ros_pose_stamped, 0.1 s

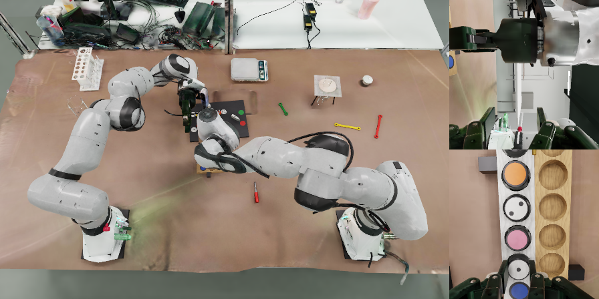R 298 96 29, 0 0 -100, -100 -6 0, 29. L 374 195 171, -100 -3 -1, -1 0 100, 55. Camera -300 28 1286, 45 0 -89, 0 -100 0
right_pose: {position: {x: 0.2983, y: 0.0962, z: 0.0294}, orientation: {x: -0.729, y: 0.685, z: 0.001, w: 0.002}}
right_gripper: {position: 0.0291}
left_pose: {position: {x: 0.3744, y: 0.1950, z: 0.1709}, orientation: {x: 0.509, y: -0.494, z: -0.492, w: 0.505}}
left_gripper: {position: 0.0553}

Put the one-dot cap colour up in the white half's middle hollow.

right_pose: {position: {x: 0.2979, y: 0.0963, z: 0.0568}, orientation: {x: -0.735, y: 0.678, z: -0.013, w: 0.001}}
right_gripper: {position: 0.0006}
left_pose: {position: {x: 0.3744, y: 0.1950, z: 0.1711}, orientation: {x: 0.509, y: -0.495, z: -0.491, w: 0.505}}
left_gripper: {position: 0.0561}
